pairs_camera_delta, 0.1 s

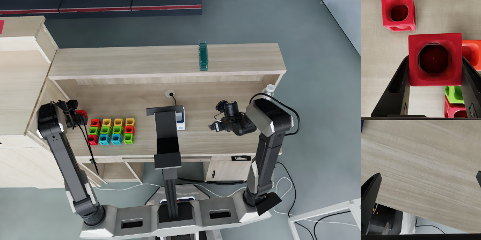R 196 15 1102, -21 -4 98, 95 -26 19, 106. L -527 -3 1190, 0 -9 100, 100 -3 -1, 44. Camera 1108, -2 -50 -87

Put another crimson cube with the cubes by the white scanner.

L: position x=+25 y=+27 z=-18 rotation rx=-0.1 ry=+0.1 rz=+0.0 grip=-14
